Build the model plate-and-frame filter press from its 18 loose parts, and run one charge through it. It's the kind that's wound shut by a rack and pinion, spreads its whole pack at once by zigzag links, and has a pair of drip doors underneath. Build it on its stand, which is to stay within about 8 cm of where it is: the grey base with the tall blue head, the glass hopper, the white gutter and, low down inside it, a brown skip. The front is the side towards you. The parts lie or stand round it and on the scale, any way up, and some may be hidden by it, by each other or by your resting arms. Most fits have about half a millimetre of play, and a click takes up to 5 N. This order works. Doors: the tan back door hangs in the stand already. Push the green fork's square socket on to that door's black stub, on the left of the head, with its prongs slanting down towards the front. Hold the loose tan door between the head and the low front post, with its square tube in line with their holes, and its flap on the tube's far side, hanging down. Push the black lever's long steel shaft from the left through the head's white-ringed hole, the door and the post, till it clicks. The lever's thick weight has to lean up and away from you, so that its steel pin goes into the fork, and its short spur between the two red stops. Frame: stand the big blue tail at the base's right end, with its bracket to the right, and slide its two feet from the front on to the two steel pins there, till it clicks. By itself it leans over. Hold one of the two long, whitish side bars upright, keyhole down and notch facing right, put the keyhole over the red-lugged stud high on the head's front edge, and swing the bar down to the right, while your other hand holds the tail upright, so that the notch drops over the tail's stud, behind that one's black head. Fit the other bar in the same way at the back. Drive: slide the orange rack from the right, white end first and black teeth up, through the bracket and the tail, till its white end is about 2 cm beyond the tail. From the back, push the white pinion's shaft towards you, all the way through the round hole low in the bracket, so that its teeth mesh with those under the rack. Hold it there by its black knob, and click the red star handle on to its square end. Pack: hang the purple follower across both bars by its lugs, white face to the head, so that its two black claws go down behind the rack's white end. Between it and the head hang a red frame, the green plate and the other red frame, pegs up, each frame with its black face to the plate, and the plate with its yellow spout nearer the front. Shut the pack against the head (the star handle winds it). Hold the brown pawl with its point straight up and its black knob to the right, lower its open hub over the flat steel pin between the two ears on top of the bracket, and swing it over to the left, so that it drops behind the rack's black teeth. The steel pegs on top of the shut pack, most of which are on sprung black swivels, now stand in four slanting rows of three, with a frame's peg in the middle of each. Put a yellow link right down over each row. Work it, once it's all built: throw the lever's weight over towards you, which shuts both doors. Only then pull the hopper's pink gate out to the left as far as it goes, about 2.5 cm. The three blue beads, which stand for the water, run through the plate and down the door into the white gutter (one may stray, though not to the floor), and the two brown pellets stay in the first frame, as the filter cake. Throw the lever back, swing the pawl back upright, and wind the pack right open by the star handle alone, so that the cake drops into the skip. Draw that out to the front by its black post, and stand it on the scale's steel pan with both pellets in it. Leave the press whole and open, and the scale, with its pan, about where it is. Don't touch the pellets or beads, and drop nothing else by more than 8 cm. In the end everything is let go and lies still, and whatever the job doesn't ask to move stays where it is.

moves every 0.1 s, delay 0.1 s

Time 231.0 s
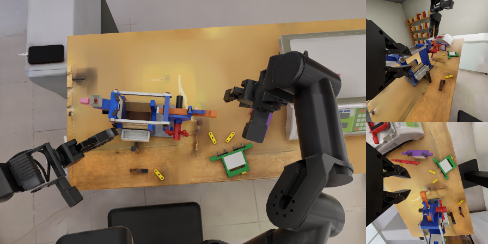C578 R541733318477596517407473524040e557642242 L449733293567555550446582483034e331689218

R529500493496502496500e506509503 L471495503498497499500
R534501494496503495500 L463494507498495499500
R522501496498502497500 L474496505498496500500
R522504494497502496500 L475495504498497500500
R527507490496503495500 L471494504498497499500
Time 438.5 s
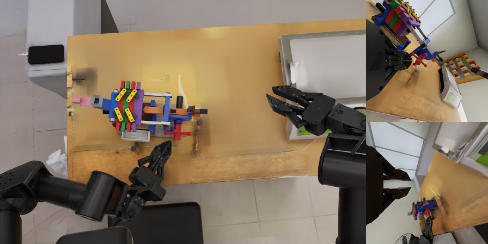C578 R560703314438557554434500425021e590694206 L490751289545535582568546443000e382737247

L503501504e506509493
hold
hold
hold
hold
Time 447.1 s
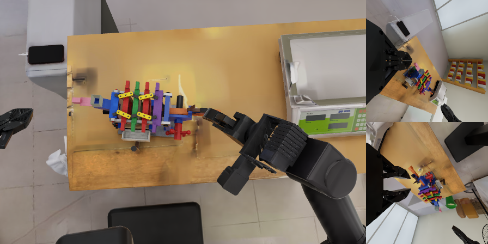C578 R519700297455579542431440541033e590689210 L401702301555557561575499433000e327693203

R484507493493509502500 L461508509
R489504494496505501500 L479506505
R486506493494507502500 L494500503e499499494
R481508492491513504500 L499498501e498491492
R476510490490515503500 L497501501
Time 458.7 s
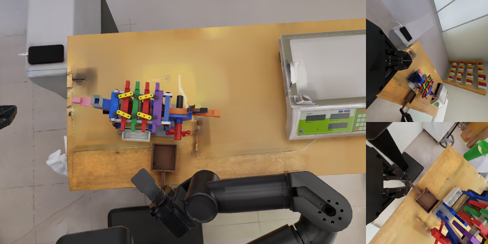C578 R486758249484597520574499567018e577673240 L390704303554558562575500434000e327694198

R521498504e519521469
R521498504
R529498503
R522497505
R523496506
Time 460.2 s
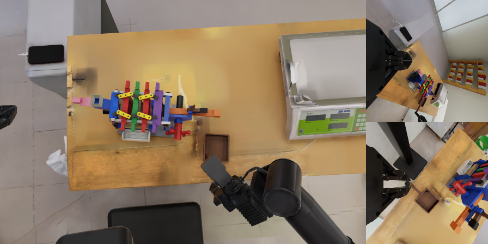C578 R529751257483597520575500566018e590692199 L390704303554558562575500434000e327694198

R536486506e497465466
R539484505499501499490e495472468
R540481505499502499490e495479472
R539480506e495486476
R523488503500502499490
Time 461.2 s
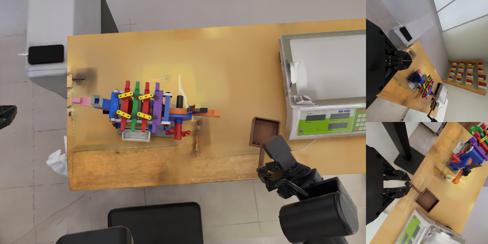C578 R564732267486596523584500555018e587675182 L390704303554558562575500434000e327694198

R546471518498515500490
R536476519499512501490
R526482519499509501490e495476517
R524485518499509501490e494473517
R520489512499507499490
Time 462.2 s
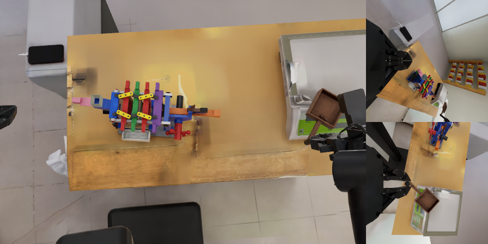C578 R593713286493597525597501523018e583656199 L390704303554558562575500434000e327694198

R512499528499506500490
R511499534499507501490e488484538
R508502524499505500490e486482527
R510503523498504499490
R510504529499504500490
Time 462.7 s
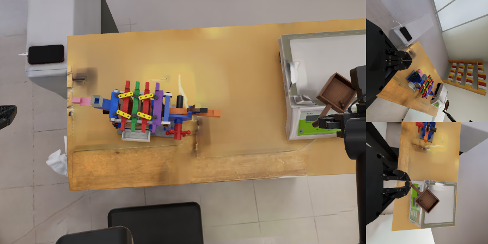C578 R599711299496597526599501513018e578649212 L390704303554558562575500434000e327694198

R509506535499504500490
R506506524499503500490
R506509524e484497531
R508510530e481500538
R513512532498502499490
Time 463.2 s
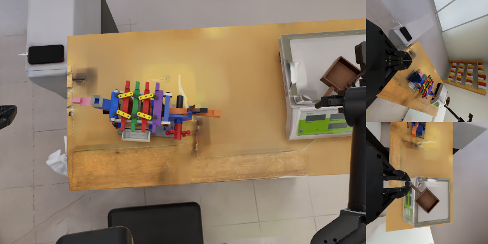C578 R603712314497596527600501508018e571647228 L390704303554558562575500434000e327694198

R509512520
R506515517
R505516517
R504516516
R504514512
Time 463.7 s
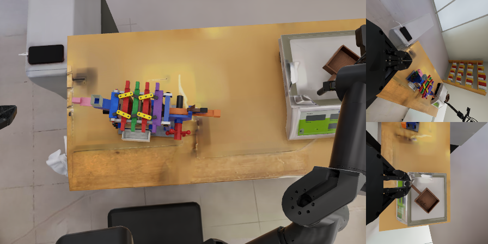C578 R607718325498597525600501507018e565652243 L390704303554558562575500434000e327694198

R502510509
R501510505
R500510503
R500509501
R500508500
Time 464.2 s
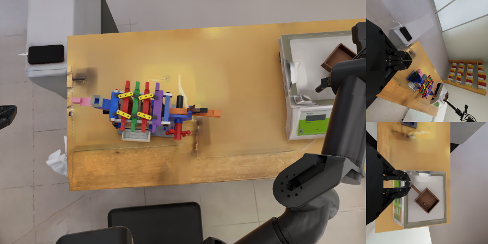C578 R608722328498597525600500507018e563656248 L390704303554558562575500434000e327694198

R499508500
R499508501
R499508501
R500505500
R500503499
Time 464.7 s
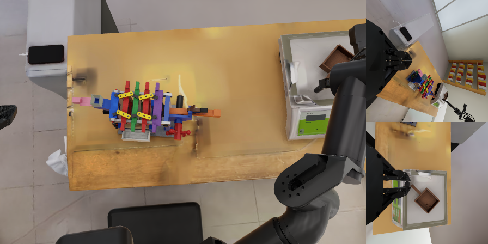C578 R608725329498597525600500507018e564657248 L390704303554558562575500434000e327694198

hold
hold
hold
hold
hold
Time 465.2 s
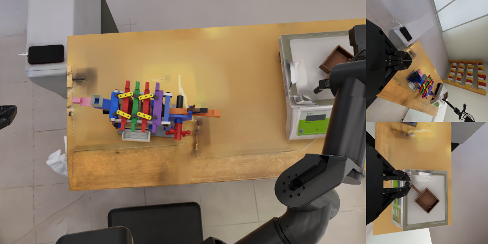C578 R608726328498597525600501507018e564657248 L390704303554558562575500434000e327694198

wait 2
R500506501
R500510501
R499512500501500500490
R499509500
R498506500
R499505501
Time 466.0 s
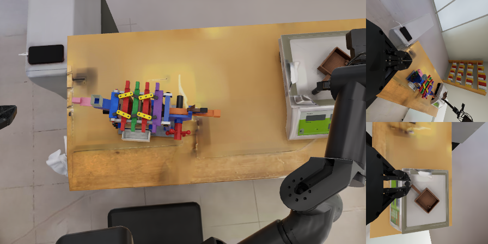C578 R608730329498597526600500506018e566658247 L390704303554558562575500434000e327694198

R500506500
R500505500
R500505499
R499505500
R499504500500500500520
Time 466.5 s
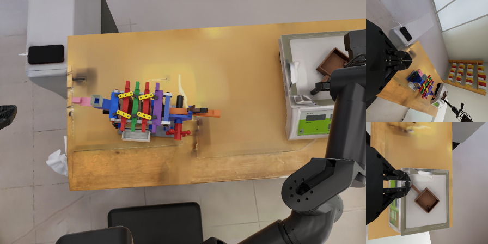C578 R608732329498597526600500507018e567659246 L390704303554558562575500434000e327694198

R499502500500499500520
R500501499499500500517
R500500499499500500508
hold
R500502499
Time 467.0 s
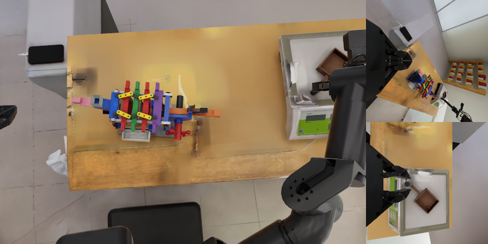C578 R608732329498596526600500507036e567659246 L390704303554558562575500434000e327694198

hold
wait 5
R501488496
R501477493
R500466496
R500463497
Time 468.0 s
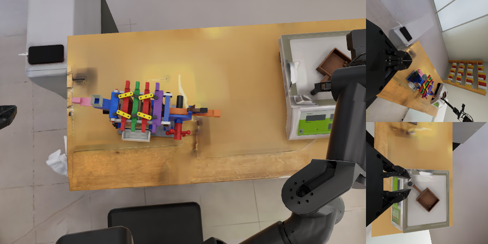C578 R608727327498597525600501507036e566657246 L390704303554558562575500434000e327694198

R502461498
R502462497
R502477499
R502492500
hold
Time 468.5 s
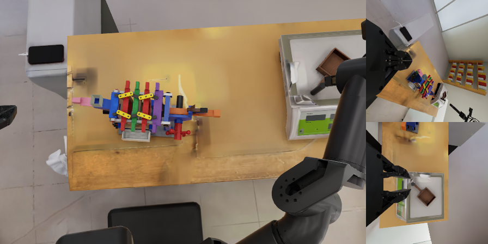C578 R608712326498597526600500507036e562652247 L390704303554558562575500434000e327694198

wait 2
L500500500500500500540
L500500500500500500540
L500500500500500500533
L500500500500500500514
hold
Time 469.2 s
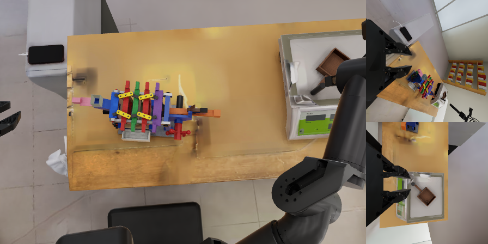C578 R608712326498597526600500507036e562652247 L390704303554558562575500434036e327694198

hold
hold
hold
hold
hold
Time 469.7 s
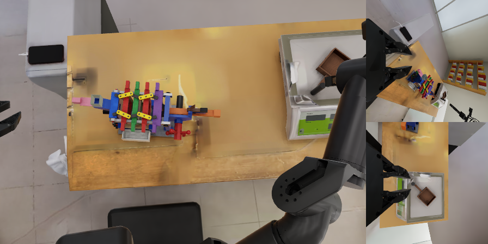C578 R608712326498597526600500507036e562652247 L390704303554558562575500434039e327694198

hold
hold
hold
hold
hold
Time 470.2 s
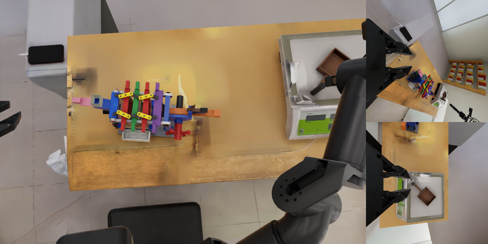C578 R608712326498597526600500507036e562652247 L390704303554558562575500434039e327694198

hold
hold
hold
hold
hold
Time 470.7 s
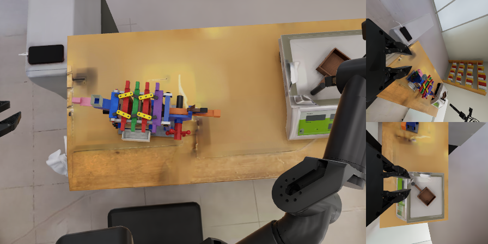C578 R608712326498597526600500507036e562652247 L390704303554558562575500434039e327694198

done
